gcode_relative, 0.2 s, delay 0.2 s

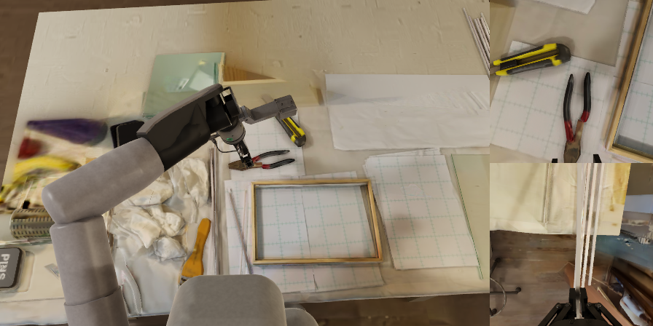R 80 -784 122, 6 -12 -99, 3 -99 12, 5. L 499 -27 84, 11 -19 -98, -96 -29 -5, 48. Camera 8 -13 1038, 44 -1 -90, -5 -100 -1

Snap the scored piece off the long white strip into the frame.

T1 G91 G1 X-0.5 Y-0.1 Z0.2 A0.0 B0.5 C0.3 S0.0
T2 G91 G1 X0.0 Y0.0 Z0.0 A0.0 B0.0 C0.0 S47.9
